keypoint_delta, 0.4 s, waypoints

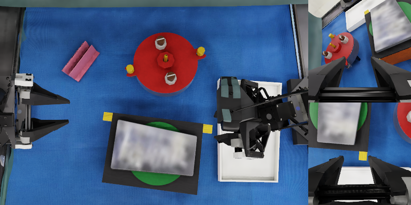R 130 598 78, -52 85 -5, 3 7 100, 41. L -202 568 104, 92 39 5, -19 56 -80, 41. Camera 792, -2 98 21, 100 2 0

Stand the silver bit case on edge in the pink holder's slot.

R430517442598536513608530504 L495582454512477561503450508
